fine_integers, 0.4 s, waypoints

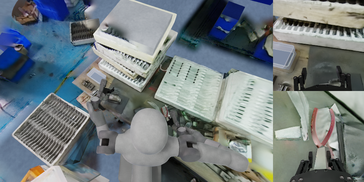R 256 -219 19, 57 28 -77, 43 -90 -1, 32. L 469 335 197, 79 -20 -57, -25 -97 -2, 71. Camera -39 59 1312, 40 2 -92, 7 -100 0
25569,-21906,1906,-27524,-6191,-9846,3182,46892,33519,19726,26746,-3574,13935,7060

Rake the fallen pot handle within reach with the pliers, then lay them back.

23151,-22806,2095,-26327,-3240,-14496,4024,46892,33519,19726,26746,-3574,13935,7060
